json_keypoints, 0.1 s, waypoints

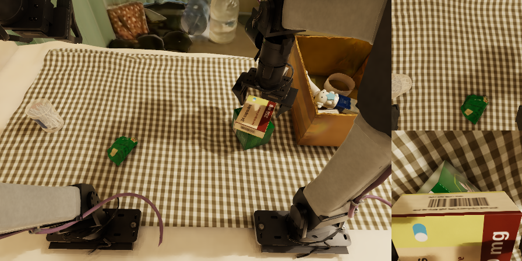R 280 -163 110, -10 -4 -99, -47 -88 8, 90. L 279 271 313, 48 -1 -88, -2 -100 0, 90. Camera -70 -3 548, 53 2 -85, 2 -100 -1
{"right": {"points": [291.8, -157.5, 229.5, 305.1, -114.3, 105.6, 253.9, -210.7, 114.9]}, "left": {"points": [221.2, 271.4, 418.2, 277.5, 215.7, 312.7, 280.1, 325.3, 313.2]}}

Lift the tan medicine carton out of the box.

{"right": {"points": [294.1, -157.3, 220.2, 307.1, -117.9, 97.2, 260.6, -205.3, 104.3]}}
